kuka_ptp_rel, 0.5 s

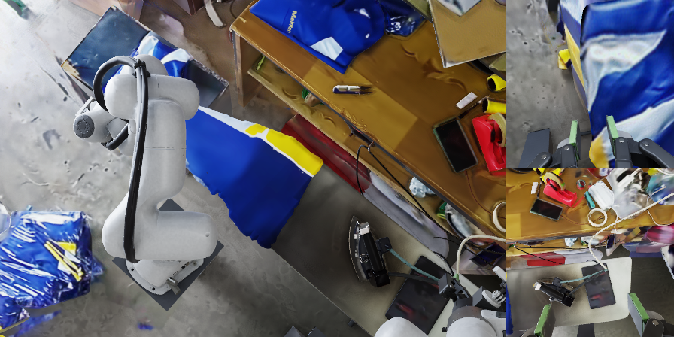R joints -2 -63 -7 -160 -4 126 -7, 354 -319 413, 49 0 -87, 4 -100 2, 88. L joints 41 80 23 -104 -114 146 65, 141 694 -305, 23 2 -97, 97 6 23, 36. Camera 82 64 1777, 12 10 -99, 66 -75 0

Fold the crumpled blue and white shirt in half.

L: PTP_REL {A1 0.15, A2 1.32, A3 -0.18, A4 1.49, A5 0.55, A6 0.45, A7 -0.40}
L: GRIP(34.9)
